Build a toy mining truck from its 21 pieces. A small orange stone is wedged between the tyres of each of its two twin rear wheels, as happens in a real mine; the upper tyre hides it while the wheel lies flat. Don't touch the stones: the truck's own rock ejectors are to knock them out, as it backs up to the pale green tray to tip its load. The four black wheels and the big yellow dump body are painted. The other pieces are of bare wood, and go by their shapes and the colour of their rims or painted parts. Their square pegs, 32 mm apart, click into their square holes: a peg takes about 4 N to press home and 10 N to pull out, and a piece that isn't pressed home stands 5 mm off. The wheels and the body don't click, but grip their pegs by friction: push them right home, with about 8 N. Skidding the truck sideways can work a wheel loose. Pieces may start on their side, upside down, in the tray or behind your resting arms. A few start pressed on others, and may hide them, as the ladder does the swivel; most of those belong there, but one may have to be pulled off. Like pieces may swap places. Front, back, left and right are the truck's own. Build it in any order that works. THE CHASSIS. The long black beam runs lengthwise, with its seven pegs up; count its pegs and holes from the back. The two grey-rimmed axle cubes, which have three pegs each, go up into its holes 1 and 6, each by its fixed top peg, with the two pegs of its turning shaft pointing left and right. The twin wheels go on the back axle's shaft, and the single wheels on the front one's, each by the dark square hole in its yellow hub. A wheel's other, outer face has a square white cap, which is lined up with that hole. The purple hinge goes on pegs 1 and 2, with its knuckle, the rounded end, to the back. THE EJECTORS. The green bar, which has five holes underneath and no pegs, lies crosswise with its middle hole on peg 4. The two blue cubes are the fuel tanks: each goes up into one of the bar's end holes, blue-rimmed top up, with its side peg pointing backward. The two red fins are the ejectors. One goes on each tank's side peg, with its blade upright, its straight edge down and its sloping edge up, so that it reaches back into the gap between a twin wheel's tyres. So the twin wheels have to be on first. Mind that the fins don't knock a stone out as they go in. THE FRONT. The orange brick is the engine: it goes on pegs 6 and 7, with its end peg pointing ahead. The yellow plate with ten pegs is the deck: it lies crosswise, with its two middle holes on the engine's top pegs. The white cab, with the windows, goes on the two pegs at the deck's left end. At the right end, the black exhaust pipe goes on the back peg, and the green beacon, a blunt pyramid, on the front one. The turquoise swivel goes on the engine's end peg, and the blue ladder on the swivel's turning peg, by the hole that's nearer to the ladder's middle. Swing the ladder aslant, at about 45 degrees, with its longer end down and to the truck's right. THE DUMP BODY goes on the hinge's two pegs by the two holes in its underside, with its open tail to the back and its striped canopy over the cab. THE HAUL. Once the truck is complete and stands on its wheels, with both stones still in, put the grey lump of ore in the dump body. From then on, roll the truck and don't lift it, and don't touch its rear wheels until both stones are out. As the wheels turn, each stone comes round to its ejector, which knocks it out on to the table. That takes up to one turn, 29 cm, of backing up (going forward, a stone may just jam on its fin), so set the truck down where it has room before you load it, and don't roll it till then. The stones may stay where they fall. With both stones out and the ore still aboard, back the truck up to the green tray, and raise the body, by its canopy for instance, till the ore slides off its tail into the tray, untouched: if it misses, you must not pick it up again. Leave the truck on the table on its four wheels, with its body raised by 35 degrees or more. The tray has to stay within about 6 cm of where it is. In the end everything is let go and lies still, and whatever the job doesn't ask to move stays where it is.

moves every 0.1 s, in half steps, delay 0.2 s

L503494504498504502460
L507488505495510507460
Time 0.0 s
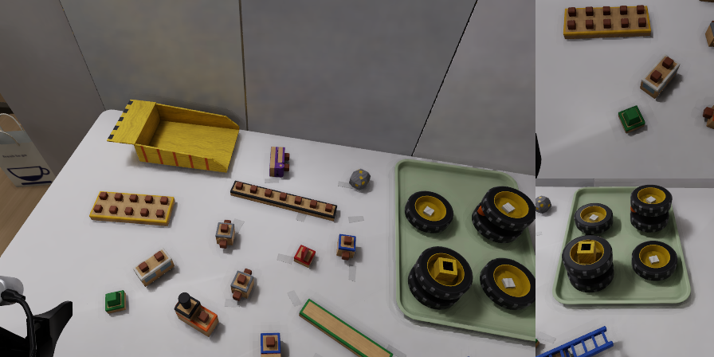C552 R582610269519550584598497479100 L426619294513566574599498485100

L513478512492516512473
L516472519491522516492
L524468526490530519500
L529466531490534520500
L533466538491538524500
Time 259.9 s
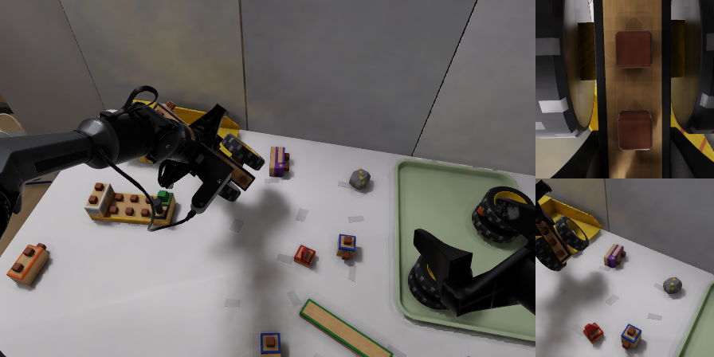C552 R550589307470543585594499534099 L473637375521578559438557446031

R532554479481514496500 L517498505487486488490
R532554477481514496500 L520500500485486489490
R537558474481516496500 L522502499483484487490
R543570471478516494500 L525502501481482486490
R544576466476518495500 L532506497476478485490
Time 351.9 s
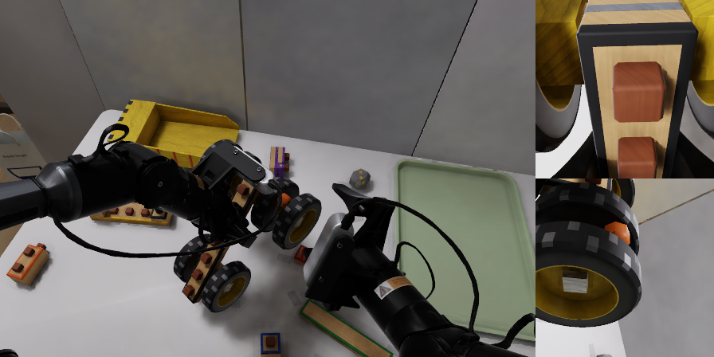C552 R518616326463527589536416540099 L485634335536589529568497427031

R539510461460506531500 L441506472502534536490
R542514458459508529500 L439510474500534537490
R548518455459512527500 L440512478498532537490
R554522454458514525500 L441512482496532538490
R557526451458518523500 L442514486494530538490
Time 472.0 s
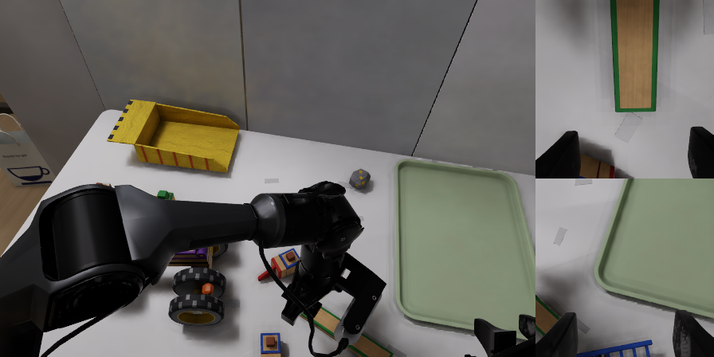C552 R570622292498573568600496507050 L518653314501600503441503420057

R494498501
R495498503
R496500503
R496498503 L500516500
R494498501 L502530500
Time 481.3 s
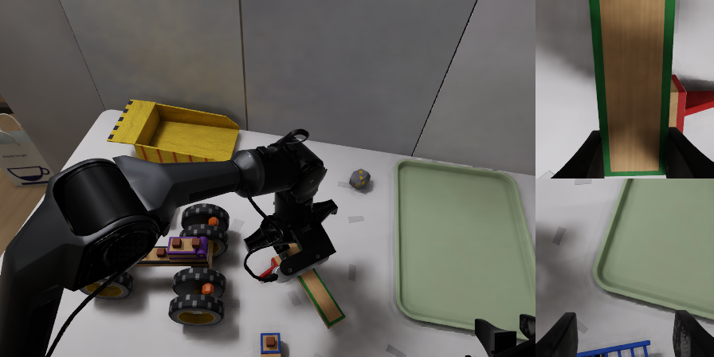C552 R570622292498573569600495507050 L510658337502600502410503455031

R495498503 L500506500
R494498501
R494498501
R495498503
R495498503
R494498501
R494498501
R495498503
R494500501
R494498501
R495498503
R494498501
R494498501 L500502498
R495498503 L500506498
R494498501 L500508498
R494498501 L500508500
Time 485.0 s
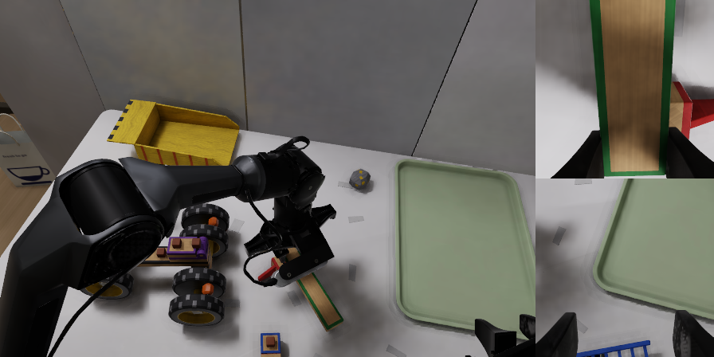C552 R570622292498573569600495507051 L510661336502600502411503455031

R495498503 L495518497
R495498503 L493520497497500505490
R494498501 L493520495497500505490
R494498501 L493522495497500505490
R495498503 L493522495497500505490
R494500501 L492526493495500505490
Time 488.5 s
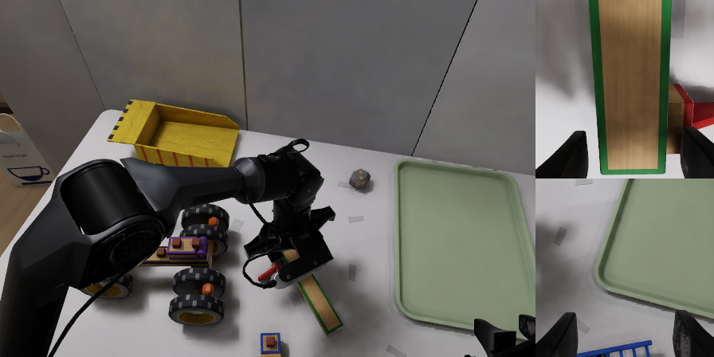C552 R570622292498573569600496507051 L510662336502600502411503455050

R495498503
R495498503
R495498503
R495498503
R495498503
R496500503
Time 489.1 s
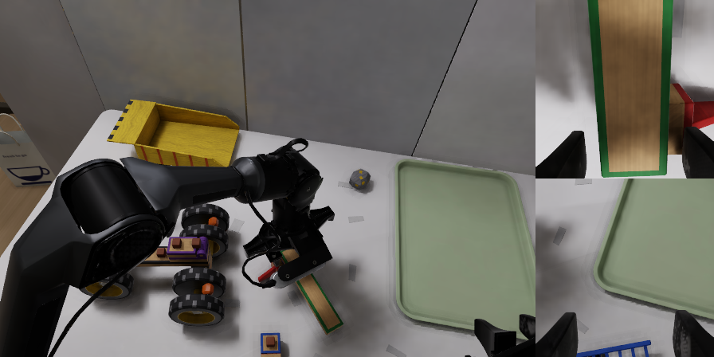C552 R570622292498573569600496507051 L510662336502600502411503455051

R496500503
R495498503
R495498503
R495498503
R495498503
R494498501
R494498501
R495498503
R496498503
R496498503 L500486500
R495498503 L498474498498500502500
R495498503 L496452493498502502500
R495498503 L498432488500504500500
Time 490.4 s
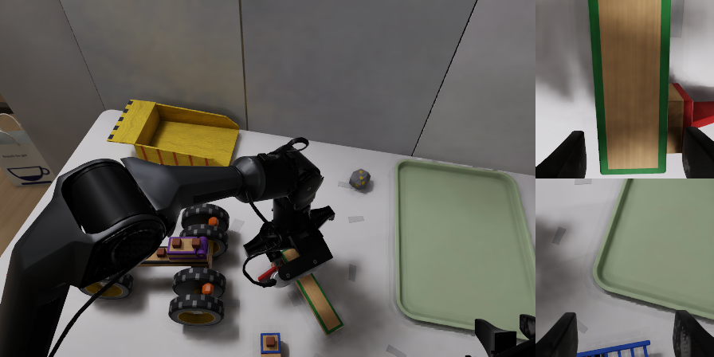C552 R570622292498573569600495507051 L510662336502600501411502455051

R494498501 L500438461502514498500
R494498501 L501452436504522497500
R494498501 L504472430504524497500
R495498503 L496486423502526500500
R494498501 L492492422504528499500
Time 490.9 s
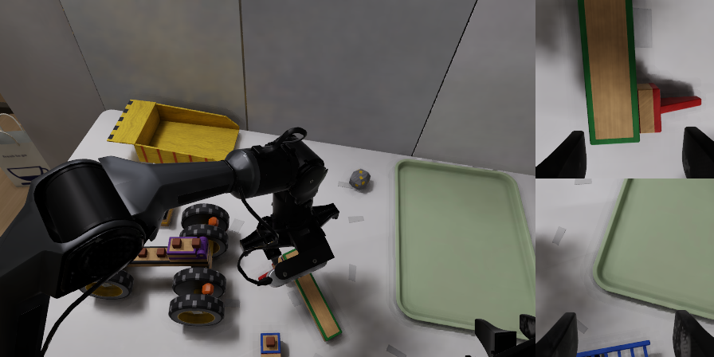C552 R570622292498573569600495507051 L509653330501600500408501462051

R494498501 L491492426504526497500
R495498503 L489494427505528497500
R495498503 L483496428505528497500
R494498501 L486496444505524497500
R494498501 L486496452504522497506
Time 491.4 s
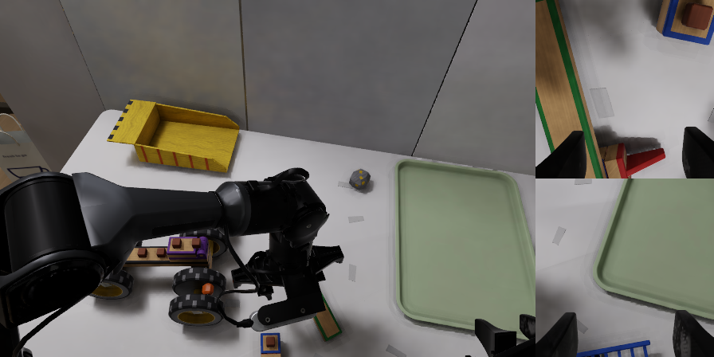C552 R570622292498573569600495507051 L507652314500600500402500479051

R495498503 L485496460504518497506
R495498503 L484498463504518497500
R494498501 L491498475504512497500
R495498503 L492502481504510497500
R495498503 L493504485505508497500
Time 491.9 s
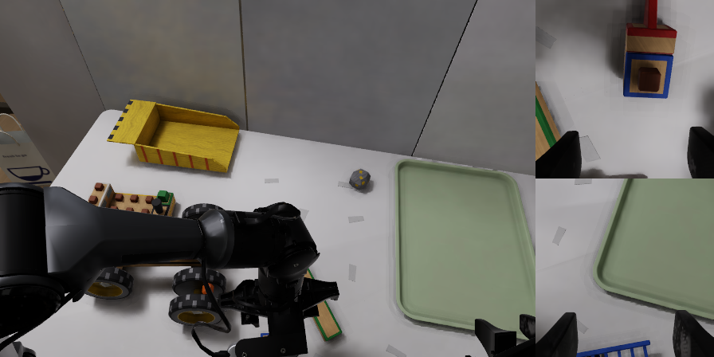C552 R570622292498573569600495507051 L504652303500600500400500492056

R494500501 L493504485505510497500
R494498501 L495504487504508497500
R494498501 L496502491503506495500
R494498501 L496506493503506495500
R495498503 L497508495504506497500
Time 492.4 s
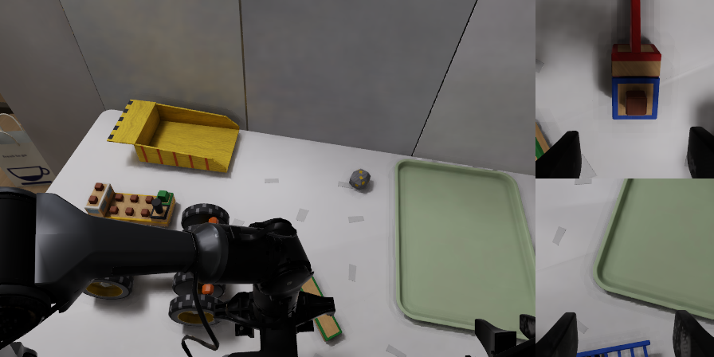C552 R570622292498573569600495507051 L503654300500600500400500496056

R495498503 L499508494504506497500
R494498501 L499504496504504497500
R495498503
R495498503
R494498501
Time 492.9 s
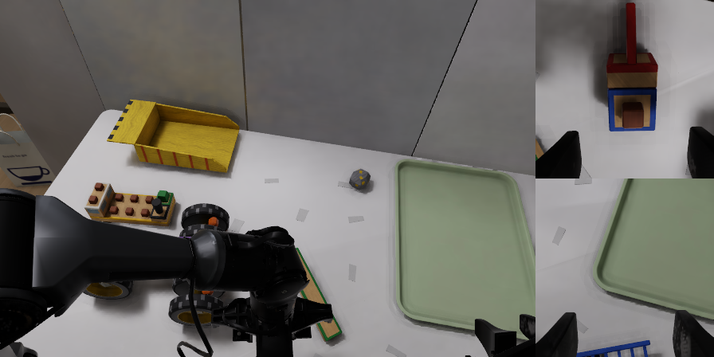C552 R570622292498573569600495507051 L502655299501600500400501498056

R494498501
R494498501
R495498503
R495498503
R495498503
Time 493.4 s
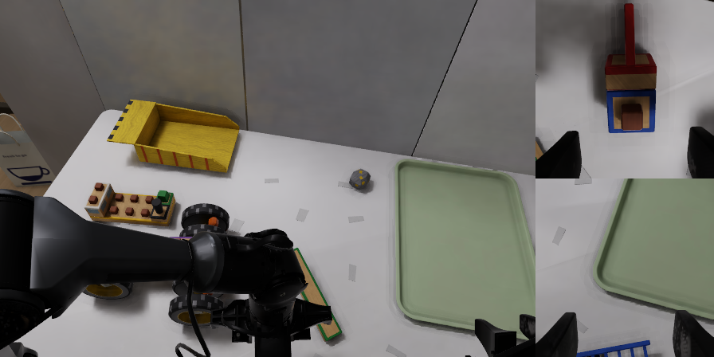C552 R570622292498573569600495507051 L502655298501600501400501499056

R495498503
R495498503
R492498502
R494498501
R495500503
R496498503
R494498501
R494498501 L500514502
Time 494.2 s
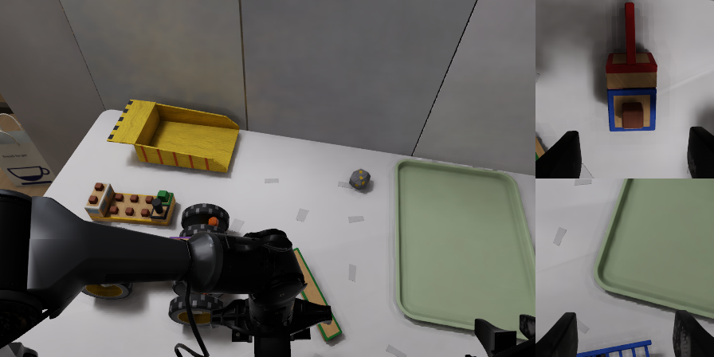C552 R570622292498573569600496507051 L502655298502600502400502499056

R495500503 L500530502
R495498503 L500544500
R495498503 L500556500
R494498501 L498558500
R494498501 L498554502
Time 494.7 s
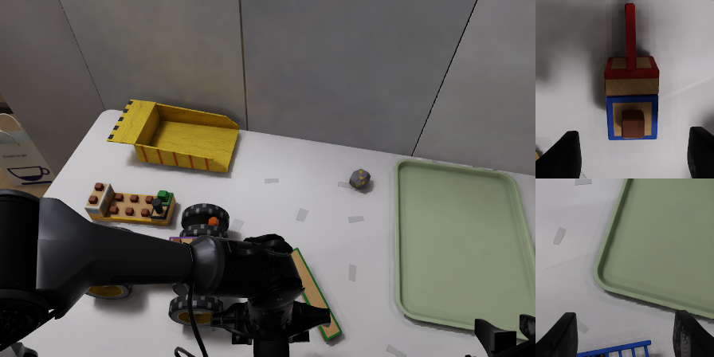C552 R570622292498573569600496507051 L502659298503600502400503499056

R495498503 L498546502
R495498503 L498542500
R495498503 L496534501
R494498501 L496528501
R494498501 L496520501
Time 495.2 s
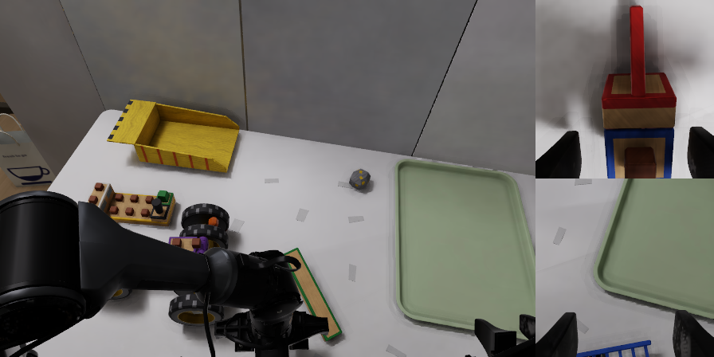C552 R570622292498573569600496507051 L502667298503600502400503500056

R495498503 L496516501
R495500503 L494512501498500502460
R494498501 L494510501498500502460
R495498503 L494510501499500504460
R495498503 L494510501499500504470
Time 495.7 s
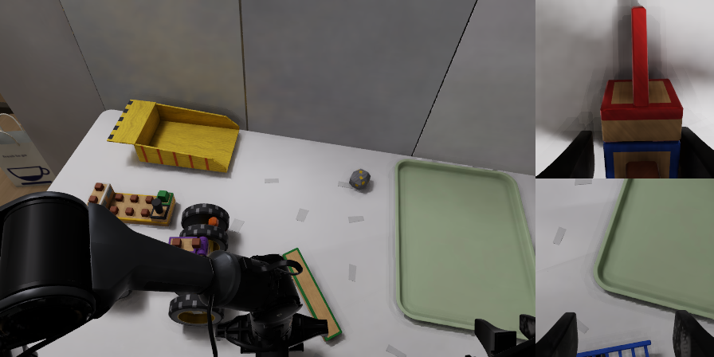C552 R570622292498573569600496507051 L503669298504600502400504500037

R494498501 L495510503498500502470
R494498501 L496510501498498502470
R495498503 L494500501
R495498503 L492490500
R494498501 L492476502
R495498503 L492462500
R495498503 L494458501
R494498501 L498458502
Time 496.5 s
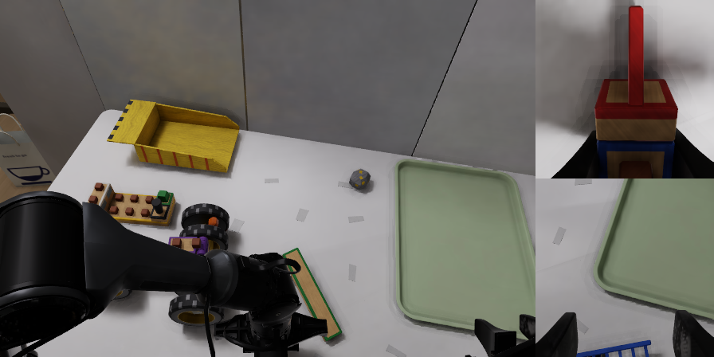C552 R570622292498573569600496507051 L502667298503600502400503500031

R494498501 L500472502
R495498503 L500484502
R495498503 L500494502
R495498503 L500496502
R494498501 L502494502
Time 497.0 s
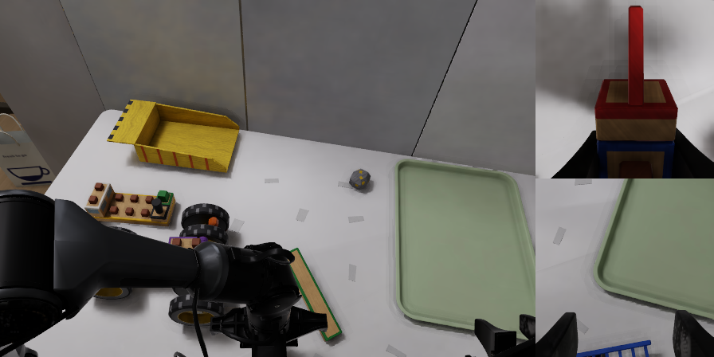C552 R570622292498573569600496507051 L501662298503600502400503500031

R494498501 L502494502
R495500503 L502496502
R495498503 L503496504
R495498503 L503496504
R494498501 L502494502
R494498501 L503494504
R495498503 L503496504
R495498503 L503496504
R494498501 L501484506500494500490
R494500501 L500474508501490496490
R495498503 L500462518503480493490
R495498503 L501456526502470491490
R494498501 L500456537500460492490
R494498501 L501454543500454490490
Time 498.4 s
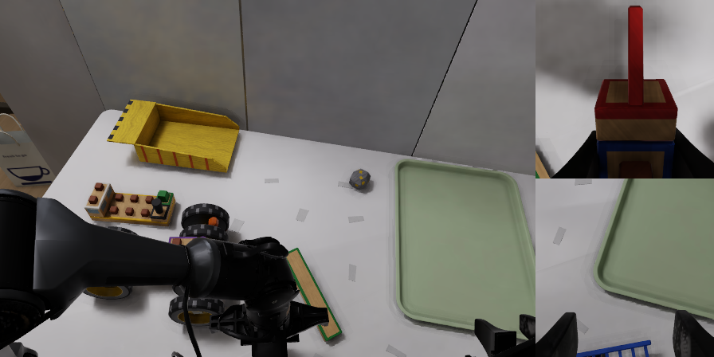C552 R570622292498573569600496507051 L502659299505600503400505497031

R495500503 L504456546500450490490
R495498503 L504458546500448490490
R495498503 L502462549498448492490
R496498503 L500464549498448492490
R496498503 L501468551497448495490
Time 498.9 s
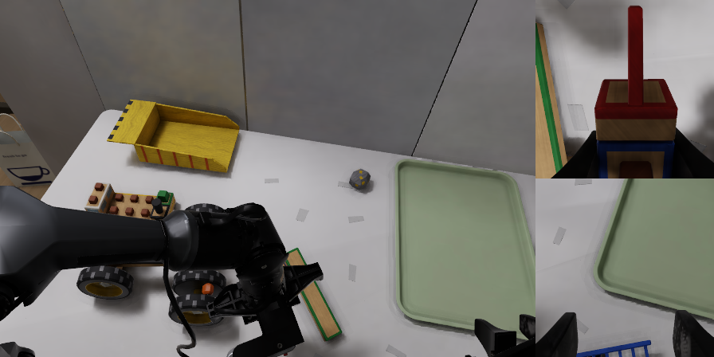C552 R570622292498573569600496507051 L501650307511599507407512466031

R495498503 L499472551497448495490
R495498503 L499478551495446495490
R495498503 L497484552495446497490
R494498501 L495490552493446497490
R495498503 L494496550492448500490
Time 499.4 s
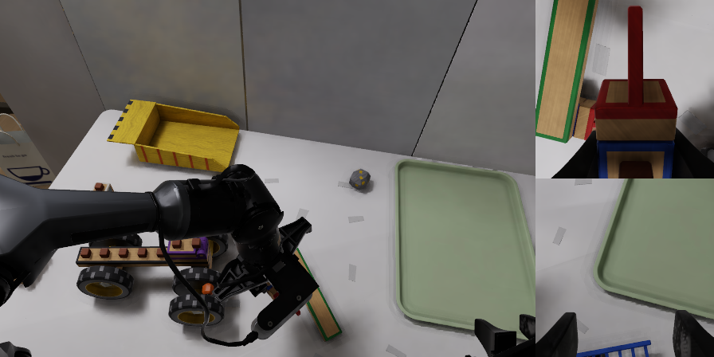C552 R570622292498573569600496507051 L501645316512599510423516439031

R495500503 L492504551492448502490
R496498503 L494508550492448502490
R495498503 L493512553490446502490
R495498503 L493514555490446502490
R494498501 L491520555491448504490
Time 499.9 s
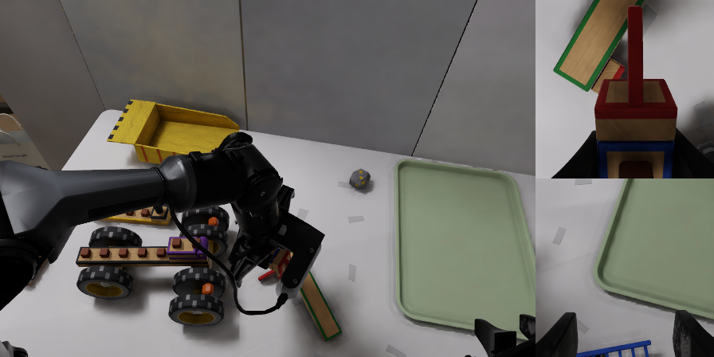C552 R570622292498573569600496507051 L500643326510599511449514415031

R495498503 L491522555491448504490
R495500503 L492528557491448504490
R496498503 L492530559491448504490
R496498503 L493534563491448504490
R495498503 L491536563491446504490
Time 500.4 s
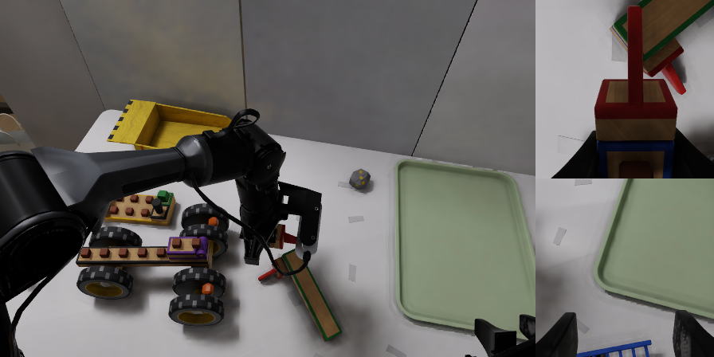C552 R570622292498573569600496507051 L498647338505600508484509402031

R495498503 L493540563493450504490
R494498501 L495544562493452504490
R494498501 L499550551495462503490
R495500503 L500552539496472501490
R496498503 L499548527496482501490
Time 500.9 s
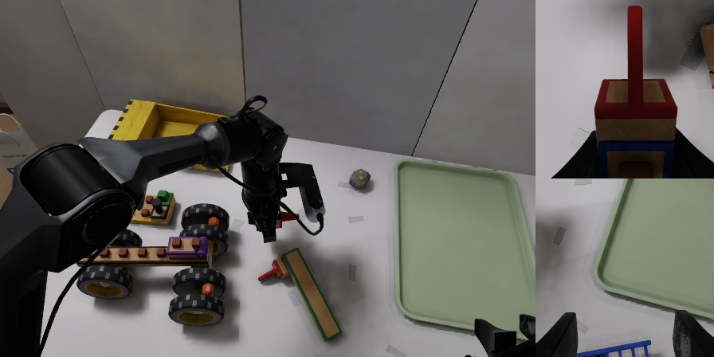C552 R570622292498573569600496507051 L497655350500600505517505402031

R496498503 L502534520498488500490
R495498503 L503528516500492498490
R495498503 L505526513502494498490
R495498503 L502526512
R494498501 L500526508
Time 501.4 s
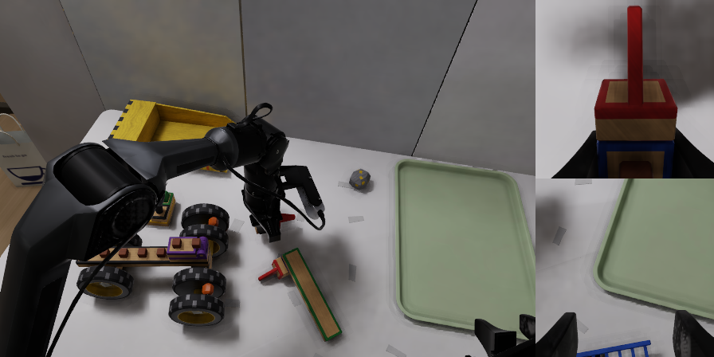C552 R570622292498573569600495507051 L496663353498600502526503403031

R494498501 L497526507
R495498503 L497526505
R495500503 L497526505
R496498503 L497524505
R496498503 L497518505
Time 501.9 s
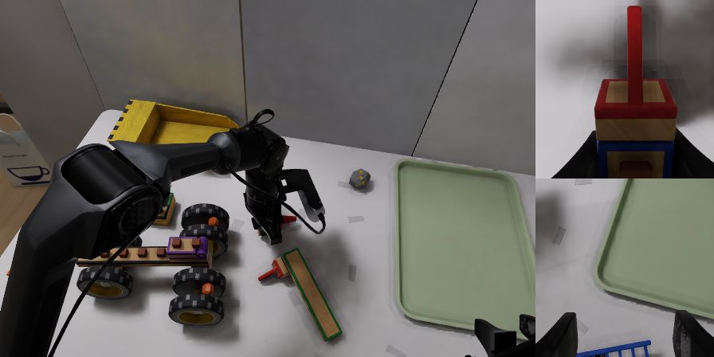C552 R570622292498573569600496507051 L497667354498600503526504403031

R495498503 L497514505
R495498503 L495510503
R495498503 L495510503
R495498503 L496510503
R494498501 L497508505
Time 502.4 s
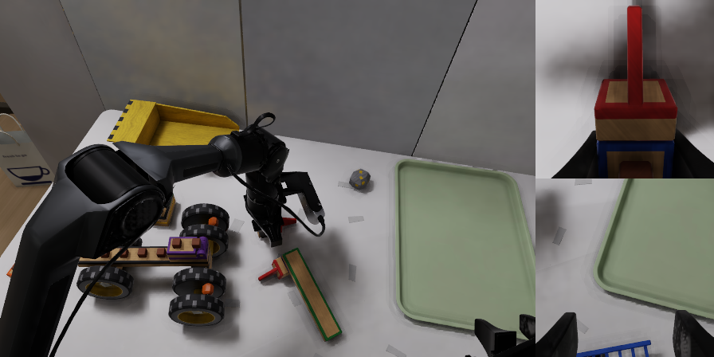C552 R570622292498573569600496507051 L497668354498600503526503404031

R494498501 L497508505
R495498503 L497508505
R495500503 L497508505
R494498501 L497508505
R494498501 L497506505
R495498503 L499502504
R495498503 L499502504
R494498501 L498502502
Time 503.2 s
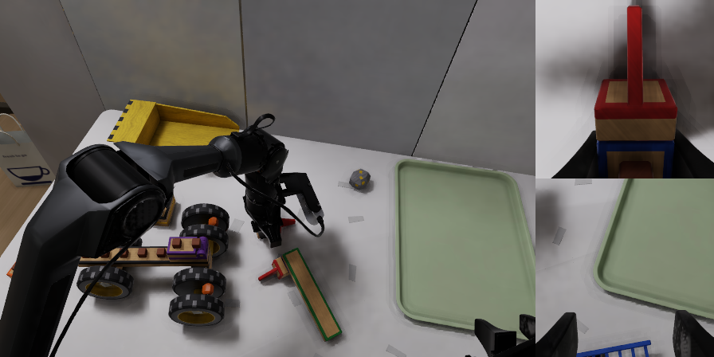C552 R570622292498573569600496507051 L497669354498600503527503404031

R494498501
R495498503
R495498503
R494498501
R494498501
R495498503
R495498503
R494498501
R494498501 L500502500
R495498503 L500502500500500500521
R495498503 L500502500500500500521
R494498501 L500502500500500500517
R495498503 L501498496
R495498503 L503496493
R494498501 L503496493
R494498501 L503496493
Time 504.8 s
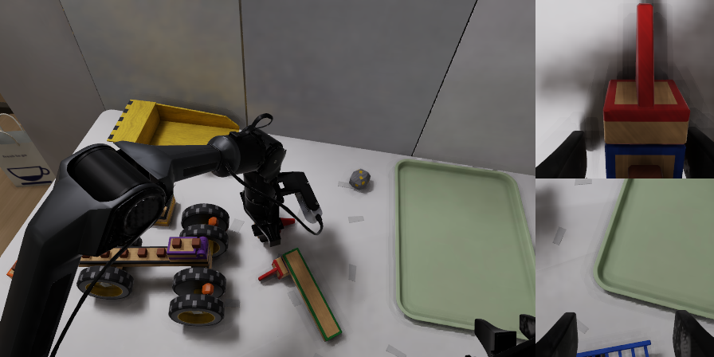C552 R570622292498573569600496507051 L496670355498600503529503404050

R495498503 L503496495
R495498503 L501496496
R494498501 L499496496
R494498501 L501496496
R495498503 L501498496
R495500503 L502496498
R495498503 L502496498
R494498501 L502496498
R495498503 L500496498
R495498503 L502496498
R495500503 L502496498
R496498503 L502496498
R496498503 L502496498
R495498503 L500484498
R495498503 L500470498
R495498503 L498444492500504500500
R494498501 L497418484498508500500
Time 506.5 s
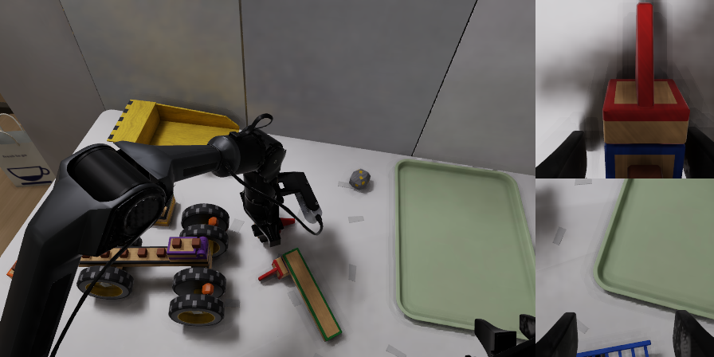C552 R570622292498573569600496507051 L496670355498600503529503404050

R495498503 L496416460498522500500
R495498503 L495426436496536503500
R495498503 L496444423496546503500
R495498503 L498458421495550503500
R495498503 L502464430496550501507
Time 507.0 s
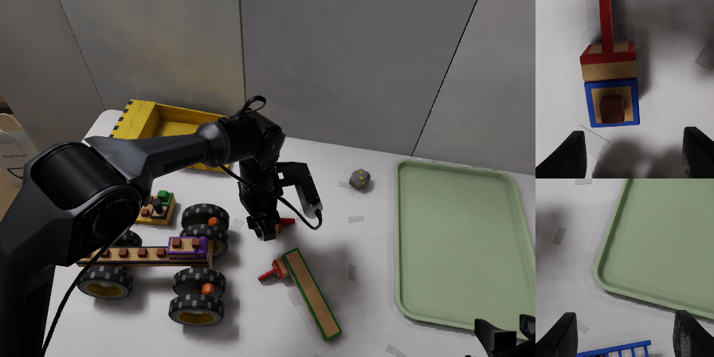C552 R570622292498573569600496507051 L495656349498600502518503402050

R496498503 L505466436498550500507
R495498503 L510470439498550500500
R495500503 L512472442498550500500
R494498501 L515476446498552500500
R496498503 L516478450498552498500
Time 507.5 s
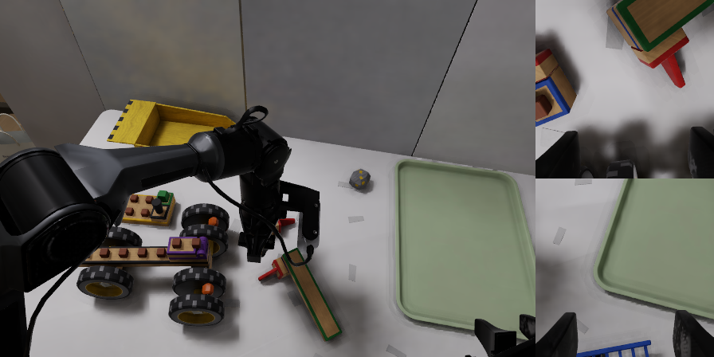C552 R570622292498573569600496507051 L496649337498600502484502401057

R496498503 L519482453498550498500
R495498503 L523486454498550500500
R495498503 L528490457496550501500
R495498503 L530490459496550501500
R494498501 L538492465498550498500
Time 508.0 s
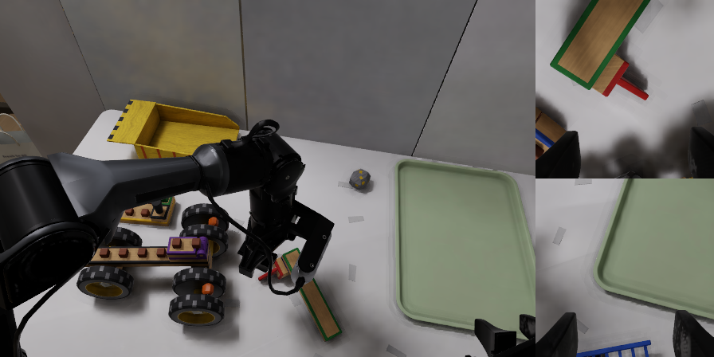C552 R570622292498573569600496507051 L501647329499600502452501412057

R494498501 L542500467498550498500
R495498503 L544506468498548500500
R495500503 L545508470498546500500
R494498501 L544510474498542500500
R494498501 L541510479498536500500
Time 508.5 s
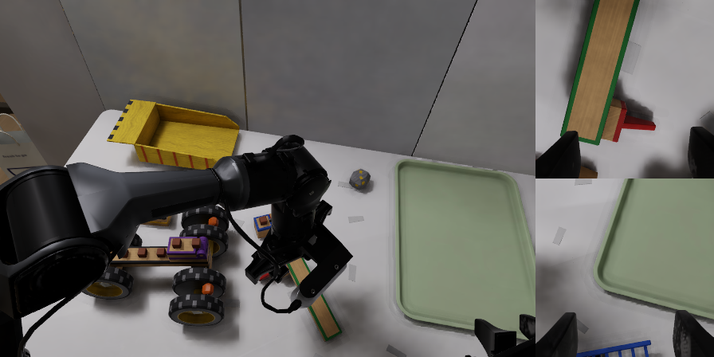C552 R570622292498573569600496507051 L509646323501600502426502433057

R495498503 L527508484498524500500
R495500503 L520512488498518500500
R495498503 L518514490498514500500
R495498503 L519514492498512500500
R495498503 L521512494498510498500
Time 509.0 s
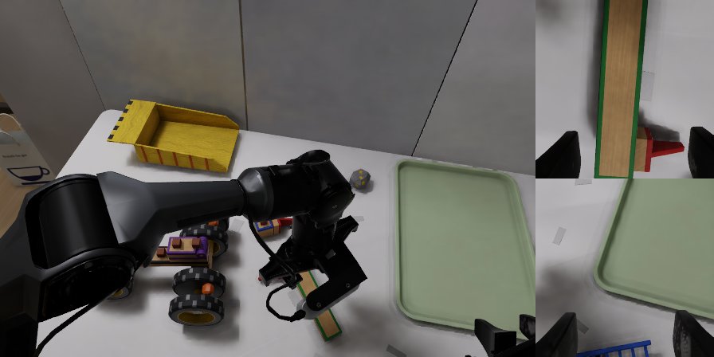C552 R570622292498573569600496507051 L516647320502600502415503448057

R494498501 L517510494498508498500
R494498501 L513510495500508498500
R495500503 L513514493500506498500
R495498503 L513516493500506498500
R494498501 L509514494
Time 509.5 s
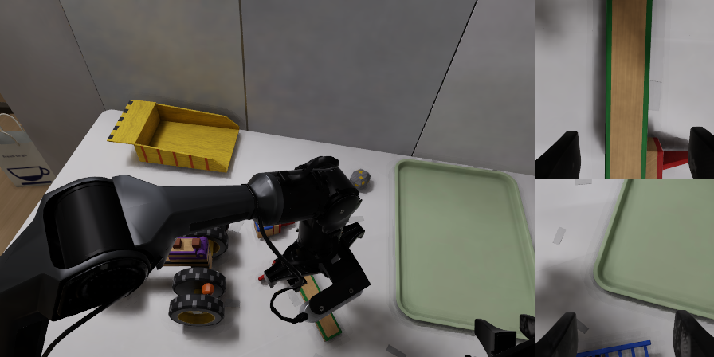C552 R570622292498573569600496507051 L518650320501600501412502452057

R494500501 L505510495
R495498503 L503506495
R495498503 L503506495
R495498503 L503506493
R495498503 L503504493
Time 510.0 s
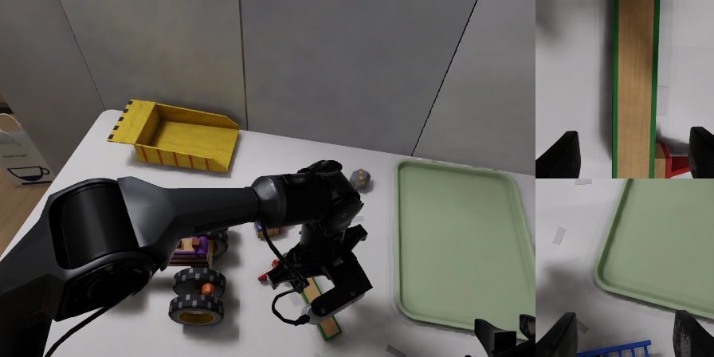C552 R570622292498573569600495507051 L519651320502600502412503453057

R496498503 L503504495
R496498503 L503504495
R495498503 L503504495
R495498503 L503504495
R495498503 L503504495
R494498501 L503502495
R495498503 L501502496
R495498503
R495498503
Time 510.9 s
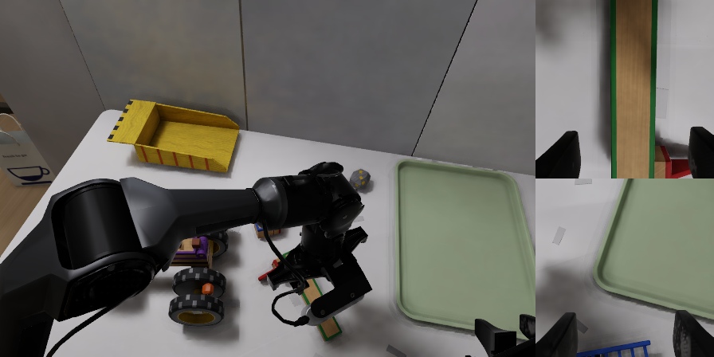C552 R570622292498573569600495507051 L519652319502600501411502454057

R494498501
R494498501 L501514496
R494500501 L502530491500502500500
R496500503 L504544489498504500500
R496500503 L503554487
L504552491
L503548493
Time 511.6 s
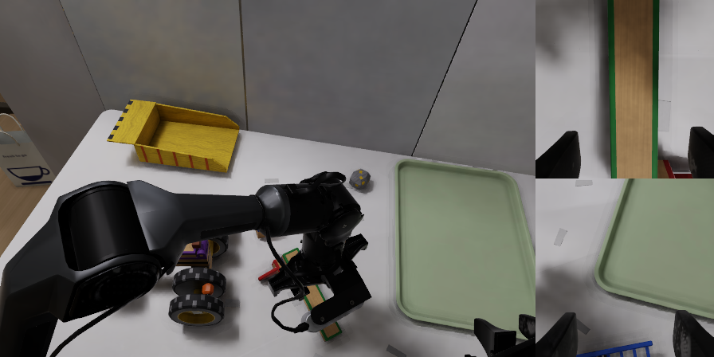C552 R570622292498573569600496507051 L520655318502600501411503455057

L502540498
L500534498
L500526498
L500522498
L500514498
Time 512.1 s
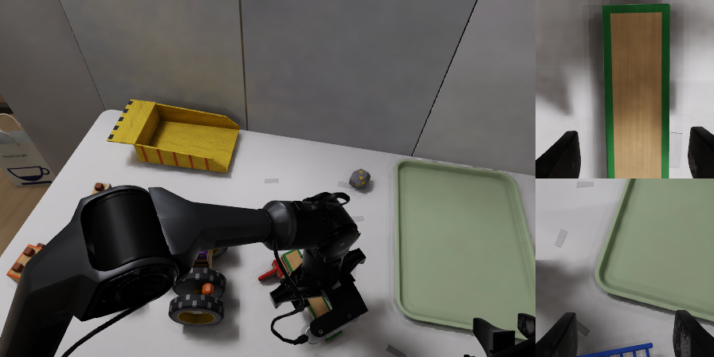C552 R570622292498572569600496507051 L521665317503600501410503456057

L498508498
L498504498500500502460
L498502498500500502460
L498502498500500502460
L498502500500500500470
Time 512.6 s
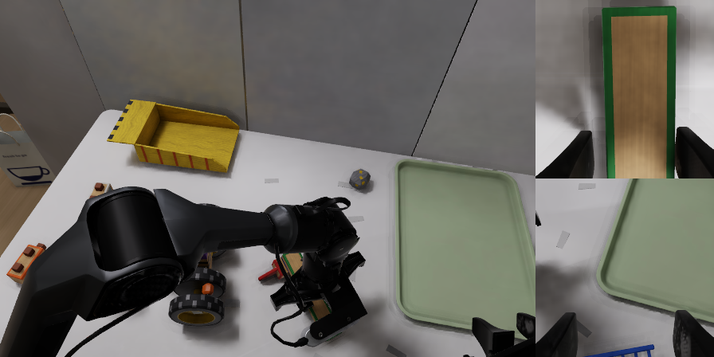C552 R569622292497572570600496508051 L521667317503600501410503456037

L498502500500500500470
L498502500500502500470
L496492499
L494482499498500502490
L494468499
L494452499
L498444502
L500442502
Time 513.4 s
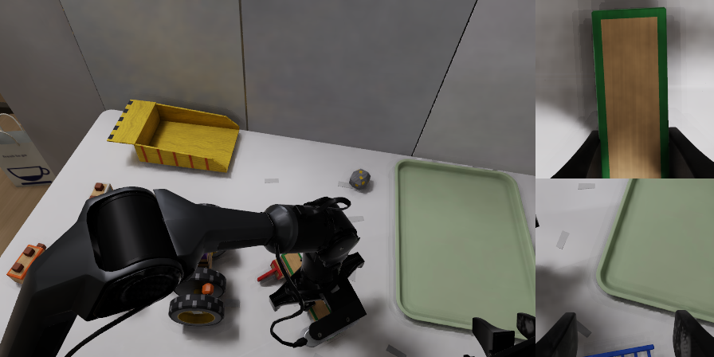C552 R570622292497572570600496508051 L520667317501600500410501456031

L500458502
L500472502
L503480504
L503482504
L503482504
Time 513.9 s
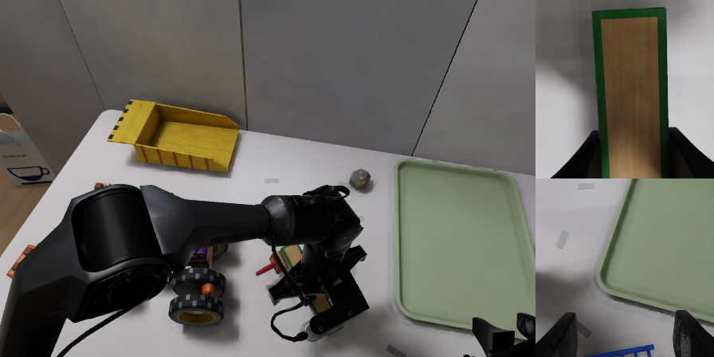C552 R570622292497572570600496508051 L520661317501600500410501456031

L500484502
L500484502
L502482502
L502482502
L500484502
L503484504
L503482504
L503482504
L500484502
L500484502
L501482504502494498490
L501482506502488500490
L502476512504478497490
L503470516505470495490
L503466522507460494490
L502462528509454494490
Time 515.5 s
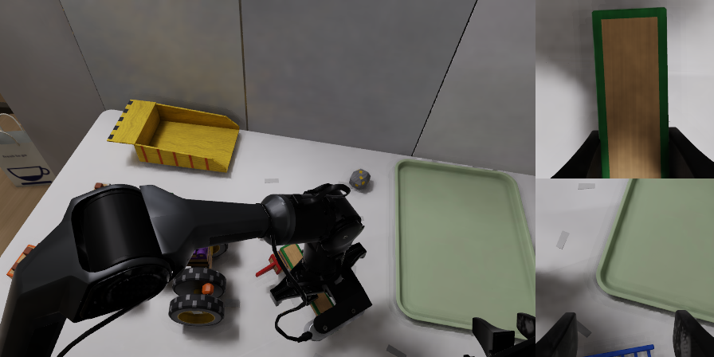C552 R570622292497572570600496508051 L520660317501600500413501451031

L503462532509450494490
L501464533509448492490
L498464531507448492490
L496464531507448492490
L497466533509448492490
